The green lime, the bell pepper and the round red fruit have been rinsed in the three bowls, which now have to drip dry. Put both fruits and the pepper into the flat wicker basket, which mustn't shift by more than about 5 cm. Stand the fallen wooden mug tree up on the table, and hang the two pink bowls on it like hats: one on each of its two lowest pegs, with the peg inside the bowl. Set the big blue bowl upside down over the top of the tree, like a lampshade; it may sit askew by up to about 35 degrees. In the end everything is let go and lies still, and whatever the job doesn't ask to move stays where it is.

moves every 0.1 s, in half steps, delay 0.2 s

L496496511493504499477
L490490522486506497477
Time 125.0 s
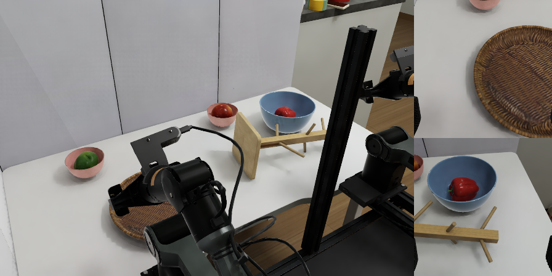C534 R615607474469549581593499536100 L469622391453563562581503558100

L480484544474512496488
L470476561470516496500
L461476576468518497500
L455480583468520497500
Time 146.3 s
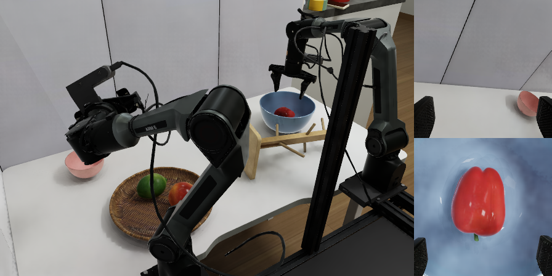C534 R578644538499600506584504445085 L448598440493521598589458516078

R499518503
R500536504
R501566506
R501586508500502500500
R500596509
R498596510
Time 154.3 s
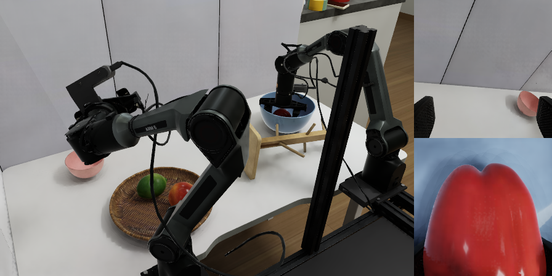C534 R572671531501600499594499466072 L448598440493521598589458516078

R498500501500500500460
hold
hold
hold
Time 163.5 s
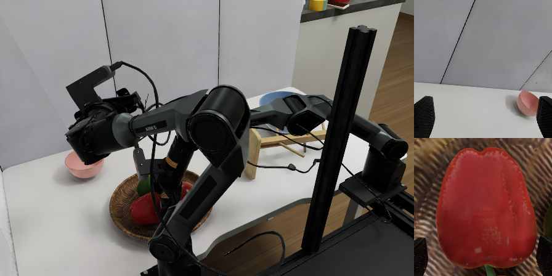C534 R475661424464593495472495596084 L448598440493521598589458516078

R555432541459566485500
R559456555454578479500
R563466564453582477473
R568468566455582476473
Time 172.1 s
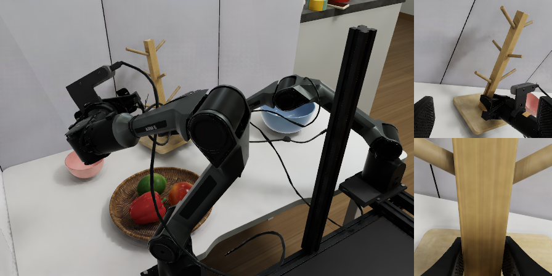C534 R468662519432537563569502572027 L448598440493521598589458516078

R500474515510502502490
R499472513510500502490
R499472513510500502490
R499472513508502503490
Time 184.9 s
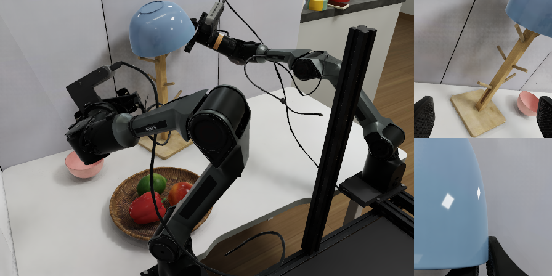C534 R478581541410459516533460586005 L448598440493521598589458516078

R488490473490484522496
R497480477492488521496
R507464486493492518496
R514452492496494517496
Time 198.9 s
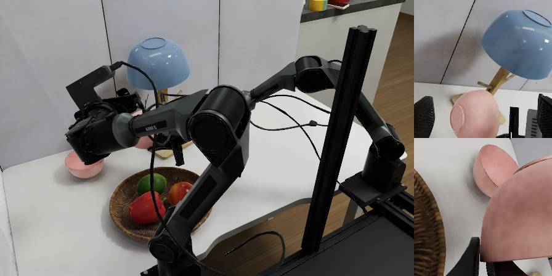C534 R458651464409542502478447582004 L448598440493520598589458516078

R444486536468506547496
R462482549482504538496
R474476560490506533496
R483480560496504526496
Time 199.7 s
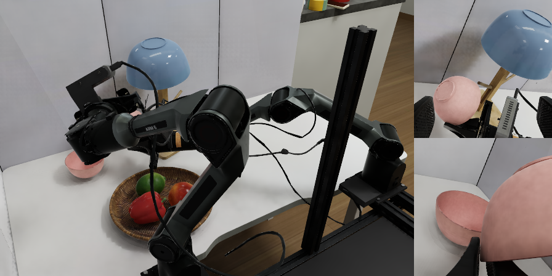C534 R445652477400506502500462593004 L448598440493520598589458516078

R515484555504504518496
R531496552503502512496
R545506548503500507496
R543510538
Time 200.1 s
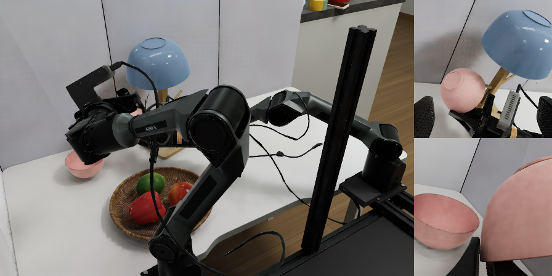C534 R446652484400500504504462592004 L448598440493520598589458516078

R535498531502500505496
R519478518501500508496
R506468508502500510496
R499466503504500509496
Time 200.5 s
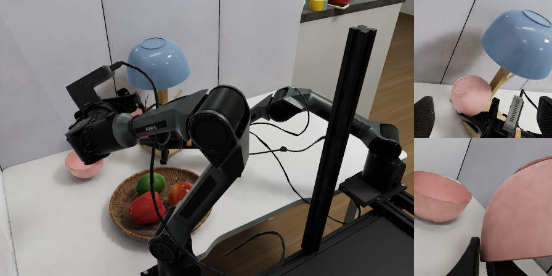C534 R453658489400502504503462593004 L448598440493520598589458516078

R499468503504500509496
R500468504503500507496
R499468503503500507496
R499470503503500507496
R500474504503500507496
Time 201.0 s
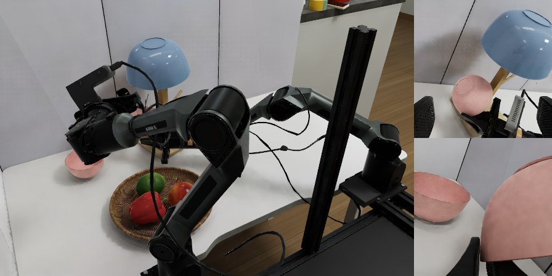C534 R453657488400501504503462592004 L448598440493520598589458516078

R501484502
R502494504
R500498504
hold
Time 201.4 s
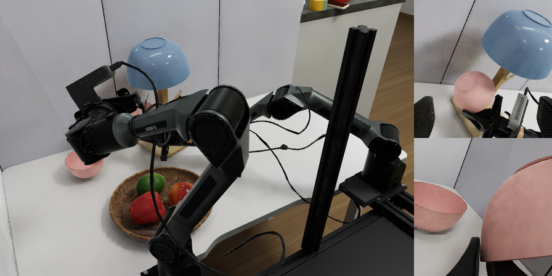C534 R453654488400498503504461592004 L448598440493520598589458516078

hold
hold
hold
hold
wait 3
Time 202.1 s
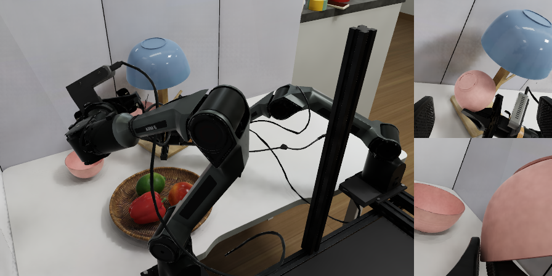C534 R453653489400497504504460592004 L448598440493520598589458516078

hold
R506508504 L487508506496498482460
R512512508500502496496 L474516511494494466460
R518520512 L452532521489486439471
R524524516502502495496 L438548527485480421490
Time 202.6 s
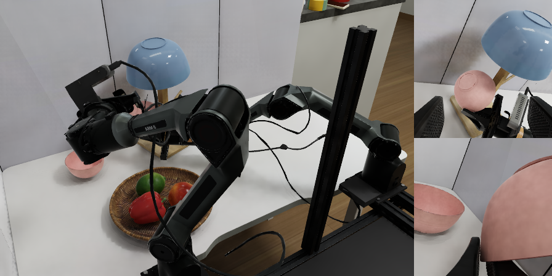C534 R453654489400498504504461592004 L447598441493521597586452517044

R522520515 L429556533485476411500
R519516514 L427558534484474409500
R511510506 L430560535485474411500
R509508500 L433560536486472412500
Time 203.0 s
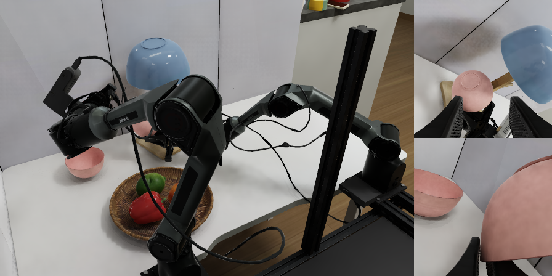C534 R456657492400500505505460592004 L436605445493531595553420529035

R505510498 L435562537487470414500
R505510498 L438564538487468414500
R505510498 L438566538487468416500
R505508498 L441568539487466416500
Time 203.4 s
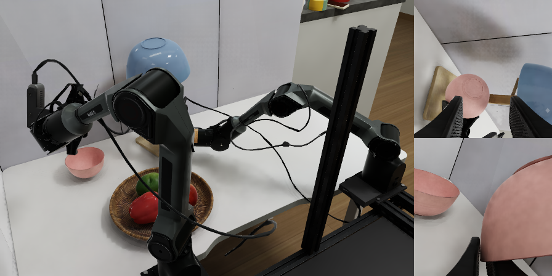C534 R457657493400499505505460591004 L425614451495539592503408539035

R503508497499498498514 L441568539488464418500
R503508497499498498506 L441568541488462418500
R502508499499500498510 L441570541488460418500
R502506499499500498505 L442570543489460420500
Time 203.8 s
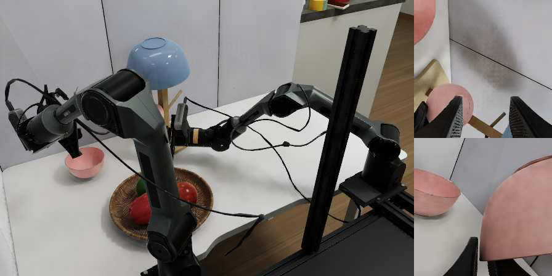C534 R457657492400499504504459591012 L415625458497545589452421539035

R500502500499500498512 L444572542489458420500
R500502500500500500509 L444574542492458421500
R503502501500500500513 L448576540492456421500
R508504503500500500509 L450578541492454421500
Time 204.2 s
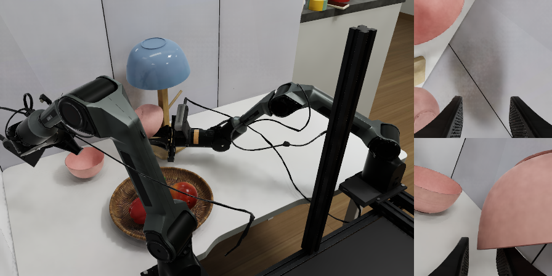C534 R458658492400500504504459591024 L406635465499550587415454525035

R524508505500500500505 L460580537489456420500
R537510506 L467582534489456420500
R559510511502498499500 L481572526489464435500
R574508516502498499500 L489562520491472449500
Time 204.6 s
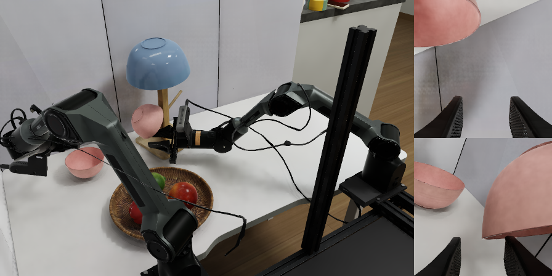C534 R461661492400501504503461592033 L398647471500553585400497502035

R594480525502494495500 L496536511493486475500
R605456531503490492500 L500516504496496491500
R613412538505488491500 L500506500
R616380541503488492500 L500504500
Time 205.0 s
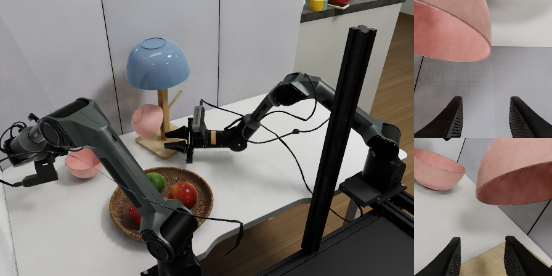C534 R476660496400506502499460592033 L397654473502556583402519490035

R613366538502492495500 L501506502
R609362535 L501506502
R610372533499500498500 L503506501
R611380530498504496500 L503506501
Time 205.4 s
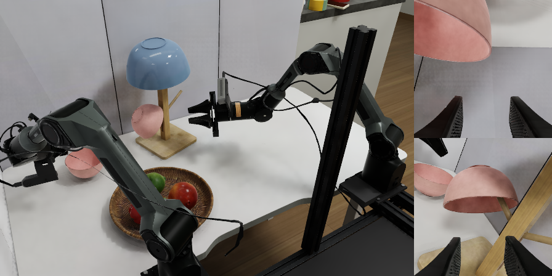C534 R495637504400508497495458591033 L397654474502556583402518491035

R616384526498508495537 L500506500
R619386522498510496537 L500504500
R621388517498514496522
R620392515499516498505
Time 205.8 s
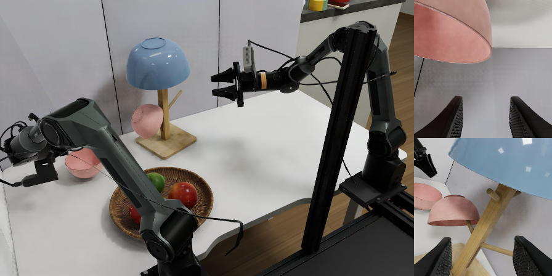C534 R514614508400507500497458591064 L397655474503556583402518491035

R598414510499514498500
R577438506499512498500
R539474505497508499500
R512496502
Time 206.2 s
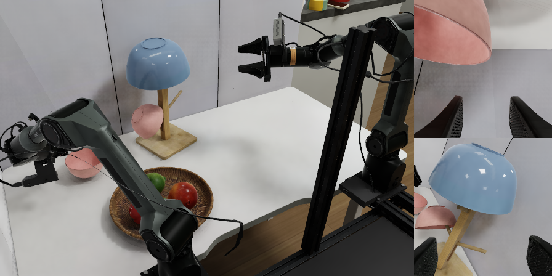C534 R532597510401506508505456590069 L397655474502556583402518491035

R499506503
R499504503
R499504503
R497504503
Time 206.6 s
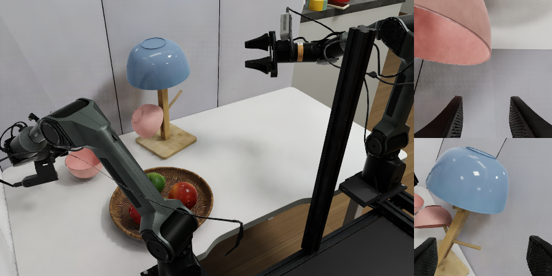C534 R534596510401506509506457590069 L397655474502556583402518491035

R497504503
R499502503
R499502503
R499502503
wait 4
L503518501
L504536505
L507556506
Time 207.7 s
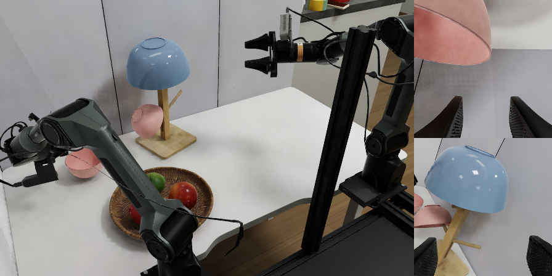C534 R534596510401506510506457590069 L397655474502557582402518491035

L511568506
L511556504
L508538503
L505518502
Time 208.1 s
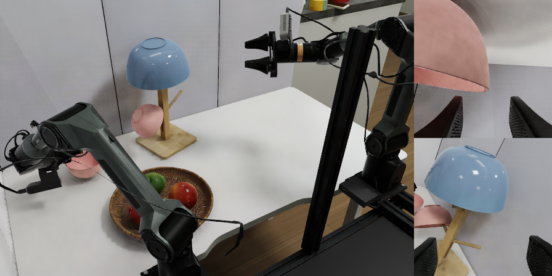C534 R534596510401506510506457590069 L398664474503557582402518491035

L503506501
L504502498500498500466
L504502498500498500466
L504502498500498500481
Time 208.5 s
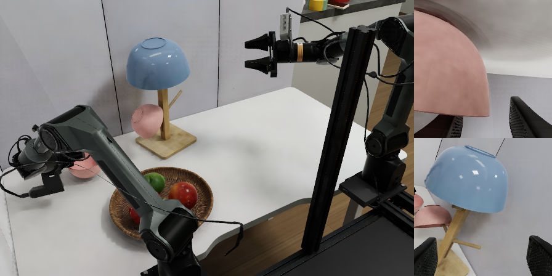C534 R534596510401506510506457590069 L398666475502557582402517491019

hold
L504486500
L504472500
L523446497500508500497
